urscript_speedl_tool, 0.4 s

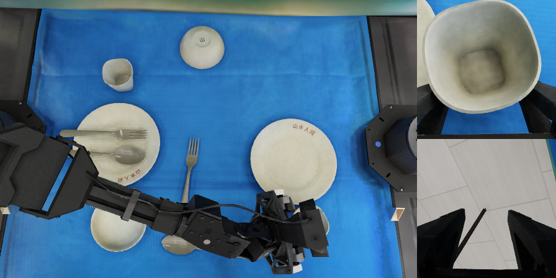R 138 469 -237, -13 95 -27, 41 30 86, 37. L 202 630 -36, 72 69 8, 16 -6 -99, 52. Camera 678, 2 97 24, 100 -2 0

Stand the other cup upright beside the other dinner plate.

speedl(in_tool([0.000, 0.000, 0.000, 0.00, 0.00, 0.00]), a=5) # right
rq_move(108) # right
speedl(in_tool([-0.024, 0.017, 0.019, -0.01, 0.02, 0.06]), a=5) # left
rq_move(107) # left
